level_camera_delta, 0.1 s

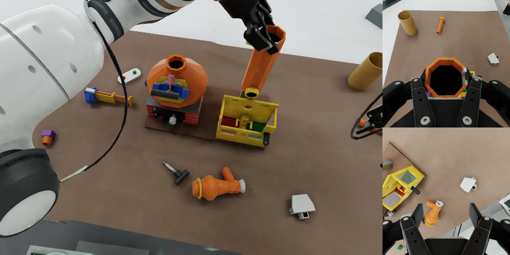R 375 462 194, -23 97 12, 49 22 -85, 75. L 196 416 443, 69 71 -15, -20 -1 -98, 59. Camera 763, 1 89 46, 100 -1 0

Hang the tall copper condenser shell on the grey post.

R500500500500500500501 L502500506500501498460
